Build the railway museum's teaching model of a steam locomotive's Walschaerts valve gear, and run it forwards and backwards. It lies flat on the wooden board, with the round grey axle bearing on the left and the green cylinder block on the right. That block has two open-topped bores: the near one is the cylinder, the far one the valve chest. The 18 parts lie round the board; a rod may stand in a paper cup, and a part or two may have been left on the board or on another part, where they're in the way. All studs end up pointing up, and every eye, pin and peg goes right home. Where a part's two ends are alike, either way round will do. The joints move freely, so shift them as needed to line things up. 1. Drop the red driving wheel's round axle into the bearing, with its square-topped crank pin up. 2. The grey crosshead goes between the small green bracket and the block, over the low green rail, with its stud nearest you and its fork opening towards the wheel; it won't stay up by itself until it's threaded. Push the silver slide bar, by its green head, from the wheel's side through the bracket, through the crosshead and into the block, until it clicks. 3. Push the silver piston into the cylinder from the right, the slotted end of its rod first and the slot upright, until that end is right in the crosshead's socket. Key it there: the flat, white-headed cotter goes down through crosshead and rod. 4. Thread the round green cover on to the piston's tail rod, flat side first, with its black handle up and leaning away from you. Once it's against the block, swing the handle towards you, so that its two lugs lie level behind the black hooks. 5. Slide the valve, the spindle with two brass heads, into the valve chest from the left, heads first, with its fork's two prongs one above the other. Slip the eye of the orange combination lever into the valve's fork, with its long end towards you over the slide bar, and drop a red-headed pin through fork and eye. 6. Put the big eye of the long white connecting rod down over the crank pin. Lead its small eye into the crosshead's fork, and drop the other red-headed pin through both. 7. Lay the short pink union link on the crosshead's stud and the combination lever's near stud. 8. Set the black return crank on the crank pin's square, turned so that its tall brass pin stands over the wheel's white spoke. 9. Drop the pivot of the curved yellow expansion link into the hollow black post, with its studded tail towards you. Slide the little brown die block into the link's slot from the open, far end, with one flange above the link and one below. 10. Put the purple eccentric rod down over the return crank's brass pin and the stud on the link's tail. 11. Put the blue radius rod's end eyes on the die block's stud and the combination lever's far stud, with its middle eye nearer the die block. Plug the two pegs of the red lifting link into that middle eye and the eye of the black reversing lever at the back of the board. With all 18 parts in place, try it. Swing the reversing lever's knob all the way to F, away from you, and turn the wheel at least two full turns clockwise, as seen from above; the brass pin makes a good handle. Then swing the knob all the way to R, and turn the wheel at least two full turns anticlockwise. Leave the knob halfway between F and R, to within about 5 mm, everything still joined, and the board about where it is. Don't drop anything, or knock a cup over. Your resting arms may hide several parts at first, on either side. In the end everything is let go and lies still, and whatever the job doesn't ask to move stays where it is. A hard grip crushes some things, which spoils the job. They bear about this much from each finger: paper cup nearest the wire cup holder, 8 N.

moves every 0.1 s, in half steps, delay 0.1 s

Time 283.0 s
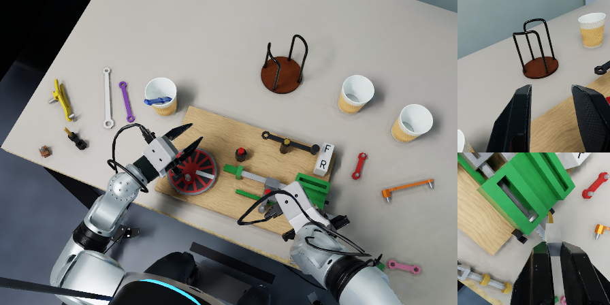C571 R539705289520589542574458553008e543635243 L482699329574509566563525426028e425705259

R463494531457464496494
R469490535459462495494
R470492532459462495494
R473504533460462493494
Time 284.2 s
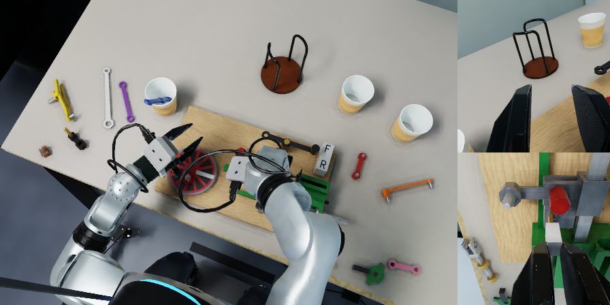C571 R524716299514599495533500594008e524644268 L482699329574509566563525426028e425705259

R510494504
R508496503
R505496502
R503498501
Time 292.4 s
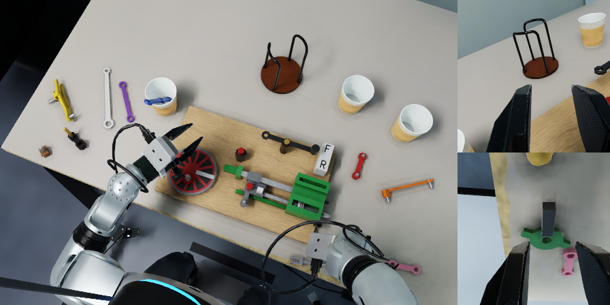C571 R566726265532594490531499595030e552648243 L482699329574509566563525426028e425705259

R496502500
R496502500
R496502500
hold
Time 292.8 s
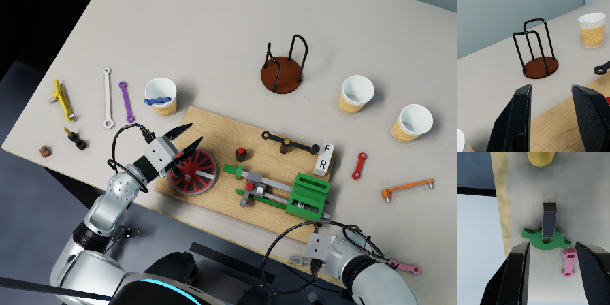C571 R565726265531594490530500595030e552649243 L482699329574509566563525426028e425705259

hold
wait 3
R507516497500500500494
R512528497502500499494
R515532500
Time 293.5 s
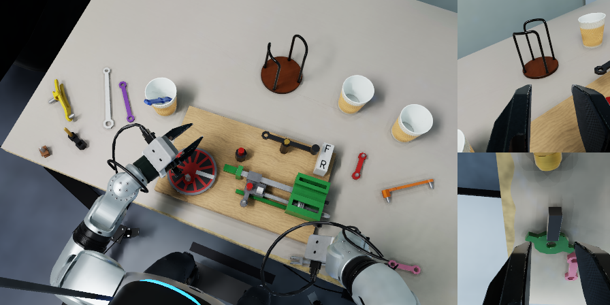C571 R566730263531595489531501595025e553651242 L482699329574509566563525426028e425705259

R510516504e511524489
R510512504e511526485
R511512506
R508512510
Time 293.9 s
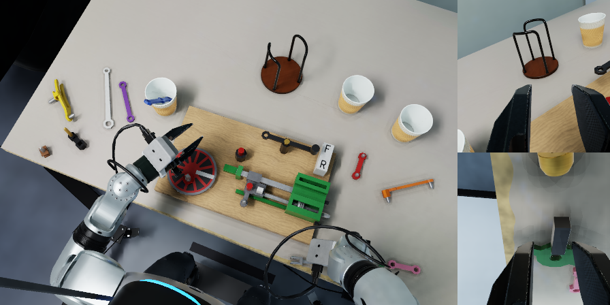C571 R567733263531595490530501595025e554654242 L482699329574509566563525426028e425705259

R509512507
R506508504
R506510504e506518489
R505512502e506520489
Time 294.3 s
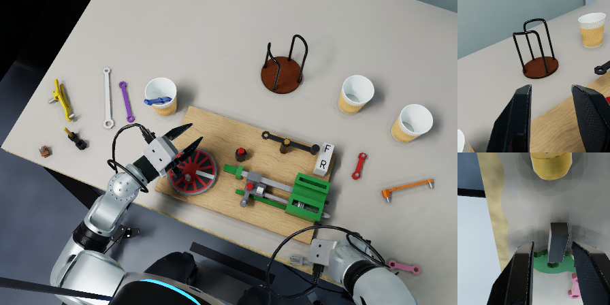C571 R568735263531595490530500595025e555657242 L482699329574509566563525426028e425705259

R509508505
R506498510503498497493
R504498505502498499493
hold
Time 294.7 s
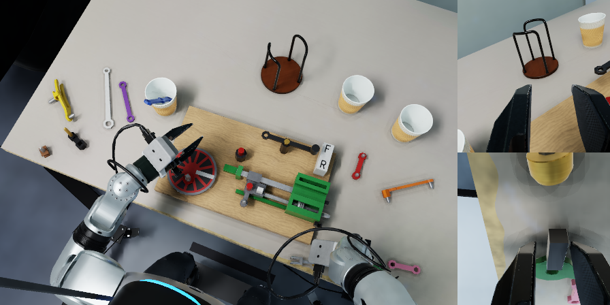C571 R569736264532594491529500596019e555659241 L482699329574509566563525426028e425705259

hold
hold
hold
R502498499500500500482
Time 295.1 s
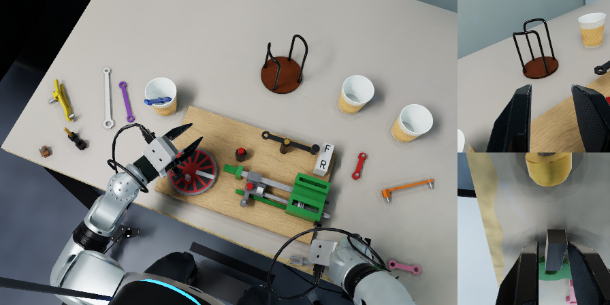C571 R569736264531595491529499596019e555659241 L482699329574509566563525426028e425705259

R500498500500500500482
R500500500500500500491
R500500500500500500491
R500500500500500500491
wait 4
R496480500501502502491
R491462499502502504491
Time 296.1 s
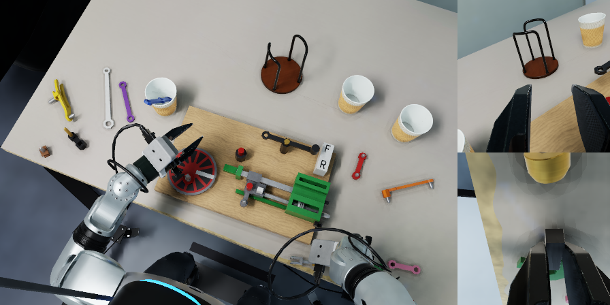C571 R569734264531595492530498595010e556657238 L482699329574509566563525426028e425705259

R463456500507506523491
R438462497512508538491
R415466505518512553491
R407464515522512558491
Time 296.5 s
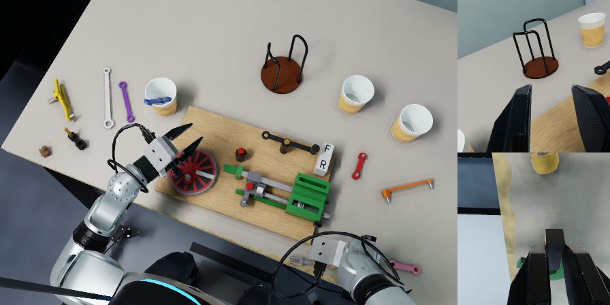C571 R562727264514599497537497593010e556653232 L482699329574509566563525426028e425705259

R408462523523512560491
R414460532523512562491
R417458539525512561491
R423454545527514560491
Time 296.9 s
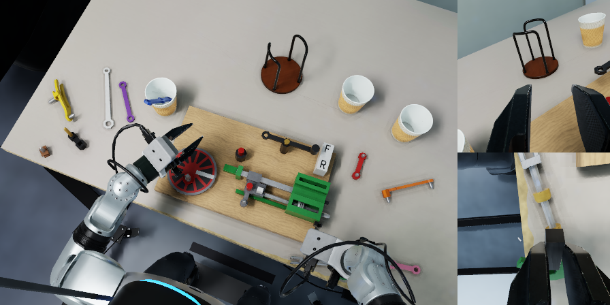C571 R548722267479597511546500589010e556653224 L482699329574509566563525426028e425705259

R426454546525516561491
R427452548525516561491
R427450548525516561491
R429448549527516560491
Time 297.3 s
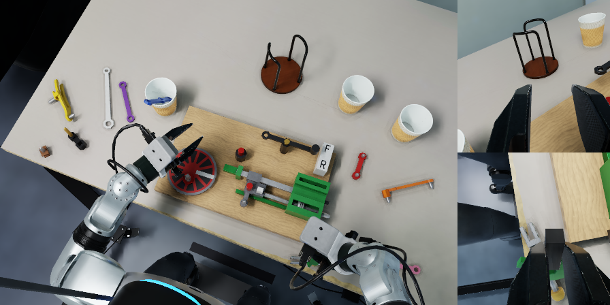C571 R536715274449582526553506584010e556653222 L482699329574509566563525426028e425705258

R432448550527518560491 L522500465510500492495
R432446550527518560491 L544498428519500483495
R433442554527518560491 L563492400528502478500
R437442557529518559491 L569484395532504478500
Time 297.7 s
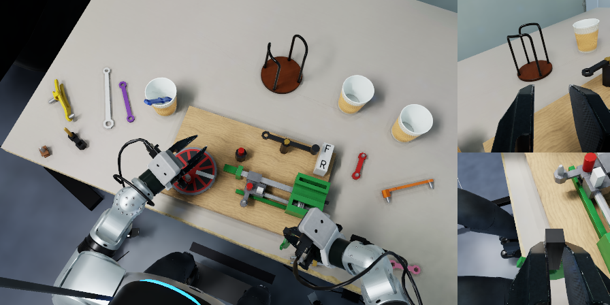C571 R524709281428556542559515580010e557656224 L487700320573499568566525429024e427706250

R443440565530518561491e507536527 L570492393532506478500
R449438571530520561491e506546534 L568506394530506479500
R460434582532522560491 L563538402526506478500
R465426588533522558491 L557564409522508480500
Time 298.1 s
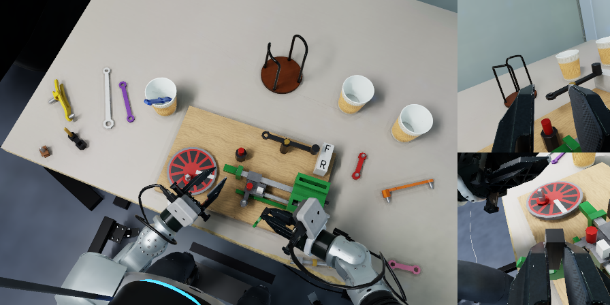C571 R513702291420521556559526576010e557663230 L497701304571478566570530435024e432706241

R483448559522516538491 L539552436511508489500
R500466530512510519491 L522524460504508494500
R505478513507506506491 L513502479501506497500
R500486506504502505491 L508500488
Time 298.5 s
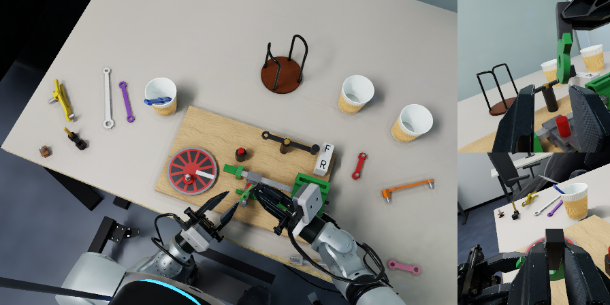C571 R511697298421504562560529574010e557667235 L501708297572472563569531435024e435707240

R500488504 L509498490
R500488504 L509498490
R499492503 L506498493
R498496501 L503500497
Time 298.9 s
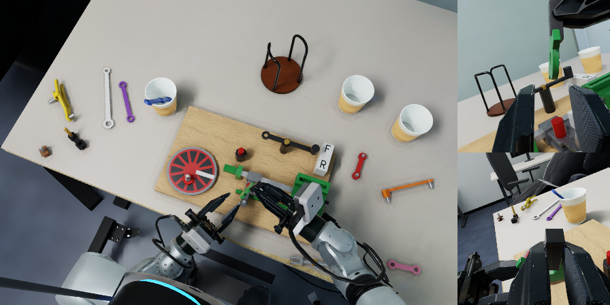C571 R511696299422502562560529575010e557667235 L502708296572471563569530434024e435707240

hold
hold
hold
hold
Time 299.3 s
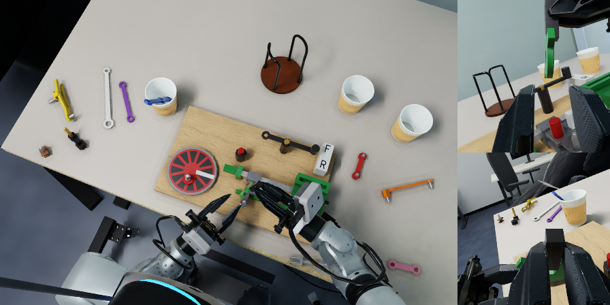C571 R510696299422502562560529575010e557667235 L502708296572471563569530434024e436708241

L512494512498500496493
L522490521498500494493
L525492524496500495500
L515500515
L512500512
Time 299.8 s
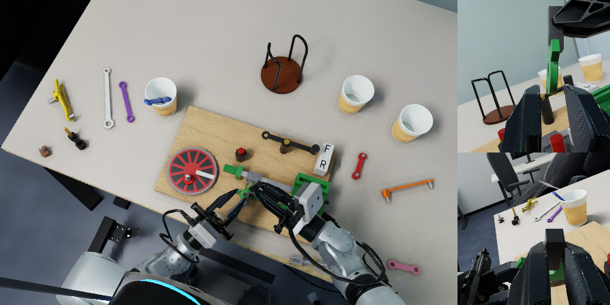C571 R510696299422502562560529575010e557667235 L505706299572469563570527434017e438709243

L514498512
L514496514
L512498512
L508500510
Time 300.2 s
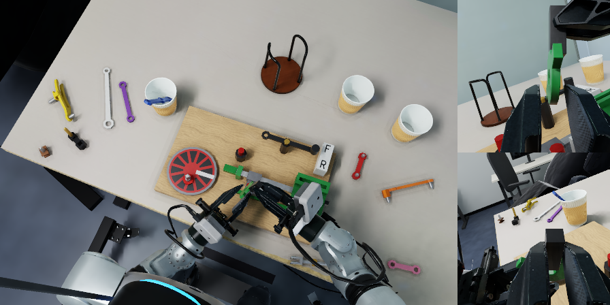C571 R510696299422502562560529575010e557667235 L508705301572469563570527434017e440709244

L508500510
L509498511
L509496511
L506500508498500501493
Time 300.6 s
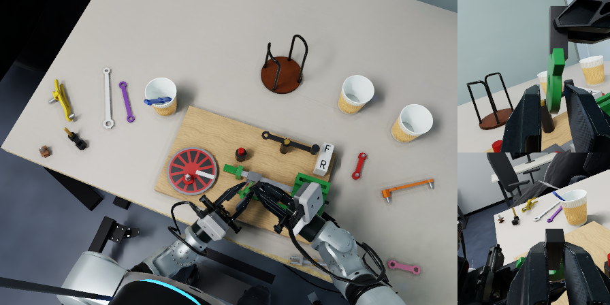C571 R510696299422502562560529575010e557667235 L510704303572469562569527433016e441710245

L500500506498500501493
L500500504
L500500504
L499498503
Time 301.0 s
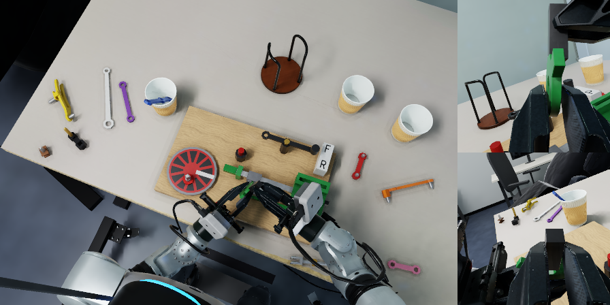C571 R510696299422502562560529575010e557667235 L510705303572470562569527433011e442710246

L497498503
L497498503500498500488
L499498503500498500488
L500500500500500500495
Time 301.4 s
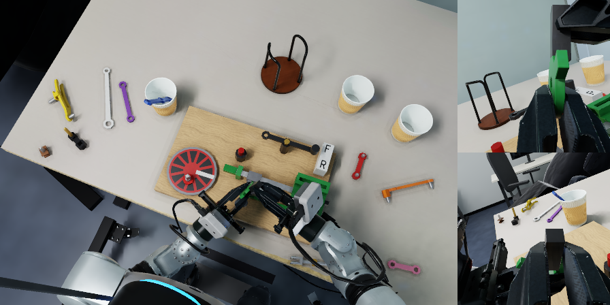C571 R510696299422502562560529575010e557667235 L510704303572470563569527433005e442710246

L500500500500500500495
L500500500500500500495
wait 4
R500500500499500498520
R500500500499500498520
R500500500500500500514
hold
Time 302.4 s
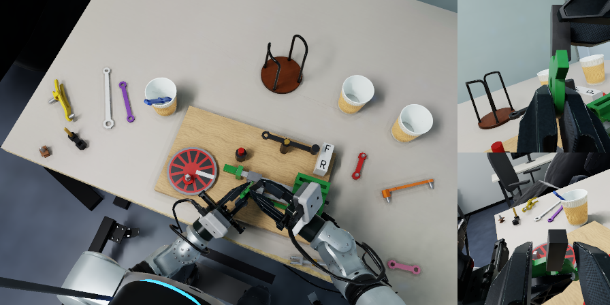C571 R510696299422502562560529575028e557667235 L510704303572470563569527433005e442710246

hold
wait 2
R506498498485494480500
R511498495469486463500
R511504489456482451500
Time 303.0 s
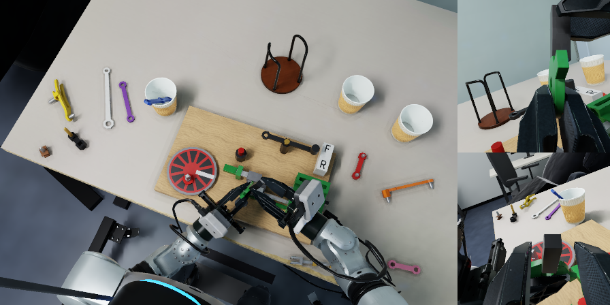C571 R512693300421513559561525576028e557663235 L510704303572470563569527433005e442710246

R508514484449482450500
R512514486447484451500
R512510488447484451500
R513506495448486448500
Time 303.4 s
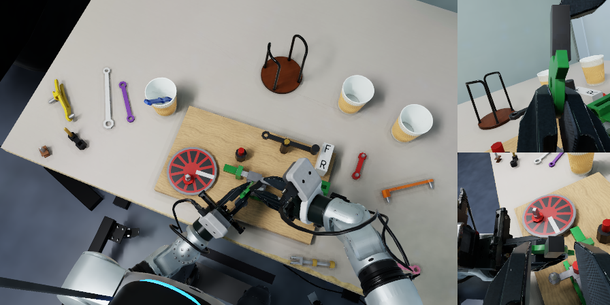C571 R512692297426556537558527577028e553650240 L510704303572470563569527433005e442710246

R514500498452488446500
R518498501454488446500e449460571
R522494502454490448500e439464573
R519490505473498466500
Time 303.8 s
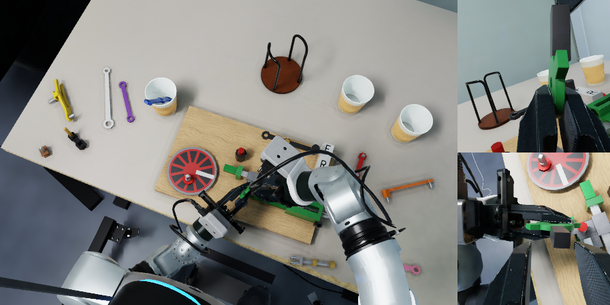C571 R513692296443582511558530576028e547643249 L510704303572470563569527433005e442710246

R516490508491504484500
R515498505498506496500
R508498503
R508500503
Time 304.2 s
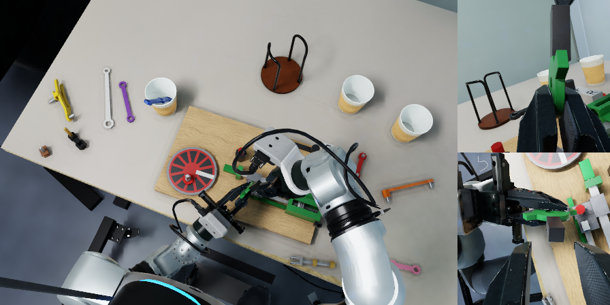C571 R514691297448585508560529575028e543641253 L510704303572470563569527433005e442710246

R506500504
R505500502
hold
hold
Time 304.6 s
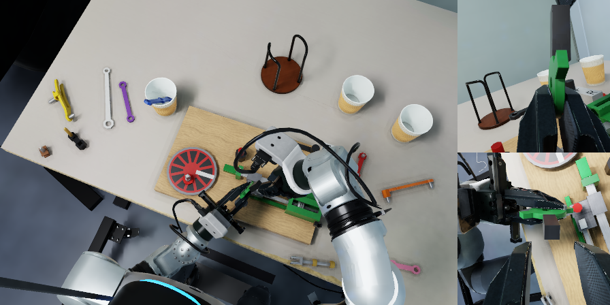C571 R515691297449586508561529574028e543641253 L510704303572470563569527433005e442710246

hold
R494508502502500499496
R488516503
R484520502
R483516501
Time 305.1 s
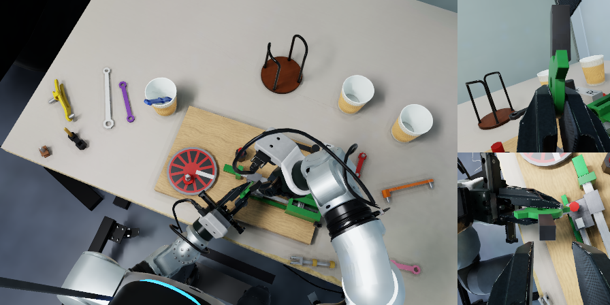C571 R514693298450586509561527574025e543642253 L510704303572470563569527433005e442710246

R486512502
R486512502
R486510502
R486508502
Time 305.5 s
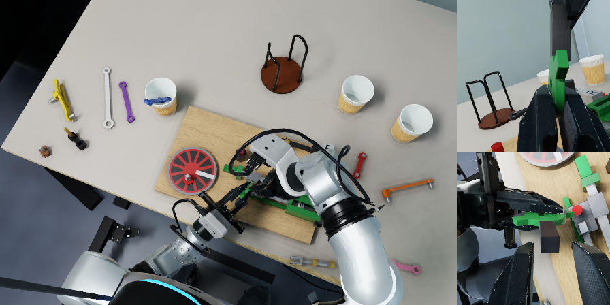C571 R513696298451586509562527574025e543643254 L510704303572470563569527433005e442710246

R486508502
R489506500502498504493
R491502499502498504493
R494498500
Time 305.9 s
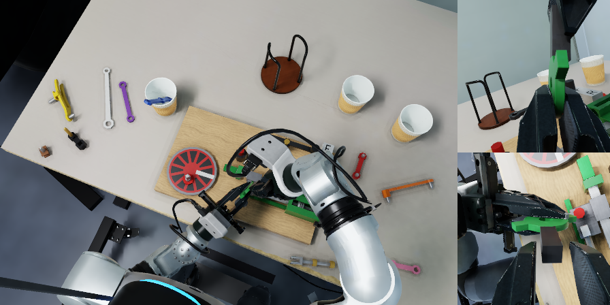C571 R512697298450586509561527574019e543644255 L510704303572470563569527433005e442710246

R494498502
R494498502
R496498500
R496498500501500502482
R496498500500500500482
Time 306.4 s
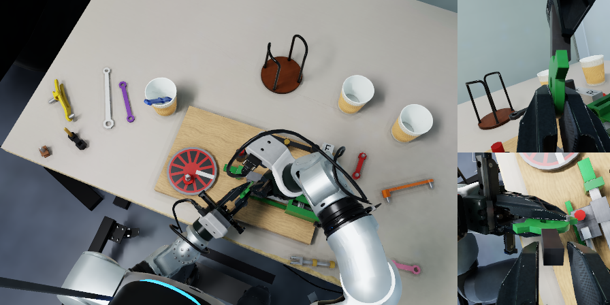C571 R511697298449586509560528575010e543644255 L510704303572470563570527433005e442710246

R498500501500500500491
R500500500500500500491
R500500500500500500491
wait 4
L500500500500500500514
L500500500500500500514
L500500500500500500510
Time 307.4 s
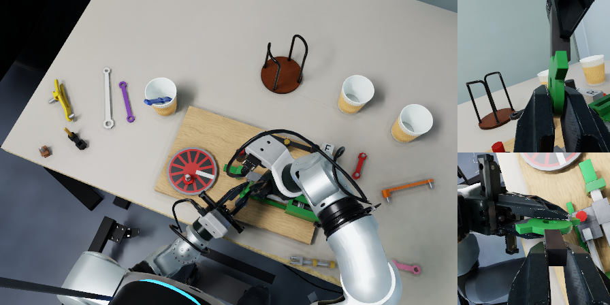C571 R511697298450586509561528574010e543644255 L510704303572470563570527433016e442710246

hold
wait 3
L489506489
L478510479
L461514469497502503518
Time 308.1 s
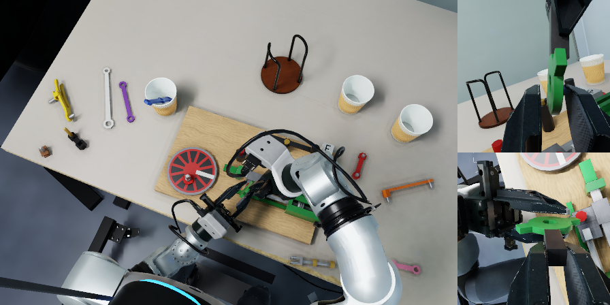C571 R511697298449586509561528575010e543644255 L508706302572471563570527433017e439709244

L454514463494506507518
R544500492499490492491 L466504480486514514510
R586500484498478484491 L480492500479520522500
R624504481497472473491 L489488520470526532500
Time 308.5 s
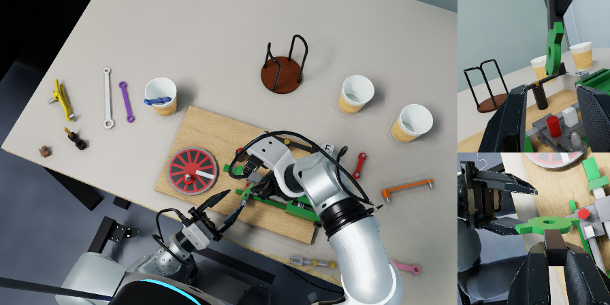C571 R517697297450587506557528577010e544644254 L502707297579481558561528426035e432707242

R630504479497470471491 L490490528462528540500
R632504478497468471491 L489490531458530544500
R633502477495468472491 L488490529456532546500
R633516475495470472491 L486496528455532549500
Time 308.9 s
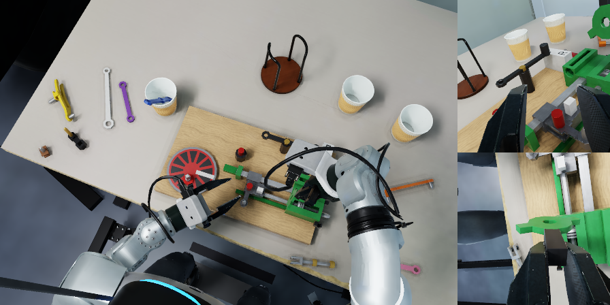C571 R538697294463593496545521587010e547646252 L502704302590513542538524411035e428705253

R632524473496470474491 L480500526453530550500
R601558477496476480491 L477504527452528550500
R576584484498484484491 L475506528452528550500
R540606492500490489491 L474506530452526550500
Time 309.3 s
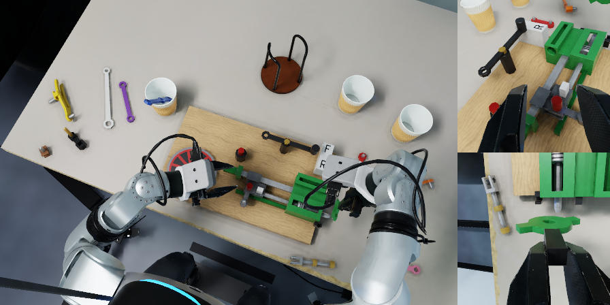C571 R557709290475596489534520592010e549655253 L500702307586551511508508401035e432697281

R521612498501496493491 L474502532451526549500
R511572500 L477498529451526549500
R512526502 L480494530453526548500
R512500502 L481492532455526547500
